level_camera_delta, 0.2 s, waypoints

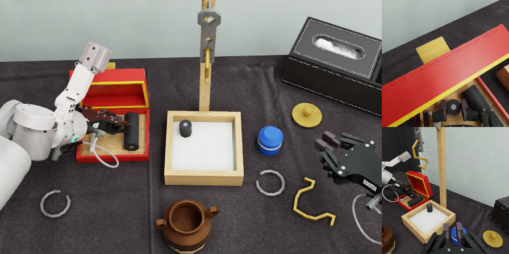R 214 649 407, -67 14 73, 74 0 67, 13. L -163 801 561, 31 72 62, 89 0 -45, 25. Camera 838, 0 83 56, 100 0 0

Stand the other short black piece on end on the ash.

R500500500500500500501 L500494500500500500475
